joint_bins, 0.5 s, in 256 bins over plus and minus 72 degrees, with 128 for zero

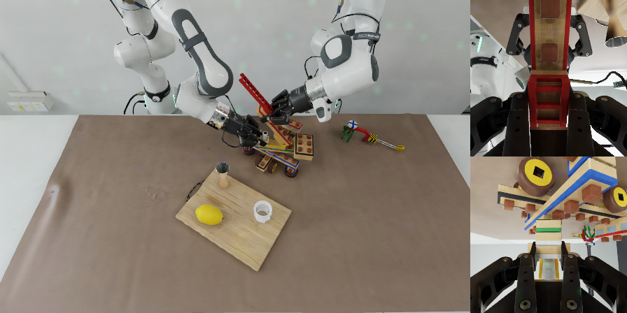R joints 28 3 15 -134 106 148 48, 409 64 129, 15 84 -52, -99 17 -1, 32. L joints -44 -15 16 -134 -55 122 -76, 406 57 251, -12 -77 -63, 99 -16 0, 32. Camera 1043 -50 897, -59 1 -81, 1 100 1

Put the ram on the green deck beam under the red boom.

128 127 128 127 128 127 128 145 128 128 128 128 128 128 128 1
